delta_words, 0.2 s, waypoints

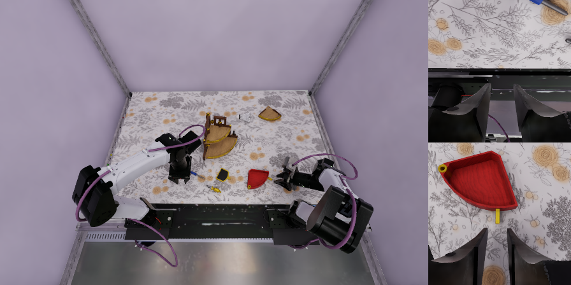R 272 809 287, -76 51 41, 47 0 88, 25. L -153 754 262, -4 100 4, 100 5 -5, 29. Camera 858, -2 86 51, 100 2 0

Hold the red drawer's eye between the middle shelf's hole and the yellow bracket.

R right 0 tipaway 0 open 1 L left 8 down 4 tipaway 1 ccw 16 tipleft 2 open 1
